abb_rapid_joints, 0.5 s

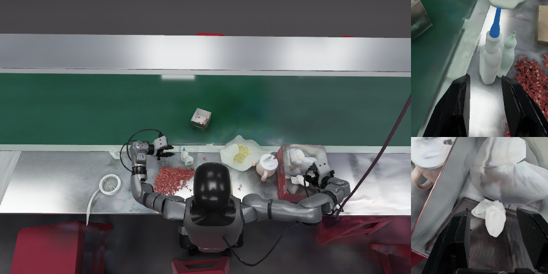R joints -60 -122 100 23 88 -4 64, 178 -418 174, 57 22 -79, 35 -93 -1, 44. L joints -37 58 -4 23 -17 10 -87, 307 192 104, 21 -80 -56, -97 -26 0, 29. Camera -183 35 1167, 47 0 -88, 2 -100 1
T_ROB_R: MoveAbsJ [-59.8,-122.5,100.0,23.1,88.1,-4.3,64.1], vmax, fine, tool0;
T_ROB_R: g_MoveTo 44.5;
T_ROB_L: MoveAbsJ [-36.7,58.1,-3.7,23.2,-16.5,9.8,-86.8], vmax, fine, tool0;
T_ROB_L: g_MoveTo 28.5;

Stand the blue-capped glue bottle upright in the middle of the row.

T_ROB_R: g_MoveTo 44.9;
T_ROB_L: MoveAbsJ [-49.5,57.2,-19.1,35.8,-21.3,-0.6,-91.8], vmax, fine, tool0;
T_ROB_L: g_MoveTo 29.7;
